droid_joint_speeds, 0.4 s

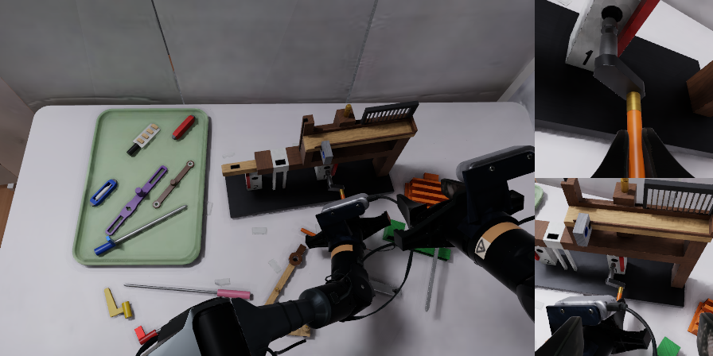R joints 26 56 -57 -12 46 14, 280 -205 329, 71 24 -66, 31 -95 -1, 62. L joints -67 146 -101 -94 -50 27, 368 -148 60, 87 -13 -47, 13 -87 48, 7. Camera 67 12 864, 41 -1 -91, -1 -100 0

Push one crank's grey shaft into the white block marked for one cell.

[0.00, 0.00, 0.00, 0.00, 0.00, 0.00, 0.37, 0.01, 0.01, -0.03, -0.01, 0.01, 0.03, 1.00]
